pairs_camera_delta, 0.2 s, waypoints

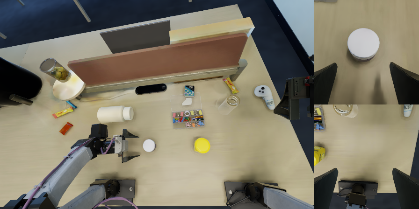R 394 10 366, 10 -10 99, 99 -9 -11, 87. L -99 207 633, 96 2 28, 10 91 -41, 86. Camera 715, -15 -37 -92

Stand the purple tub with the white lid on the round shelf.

R: position x=-1 y=+0 z=+0 rotation rx=+0.4 ry=-0.2 rz=+0.3 grip=-1 | L: position x=+14 y=+2 z=-9 rotation rx=+2.5 ry=+2.1 rz=-1.7 grip=+1
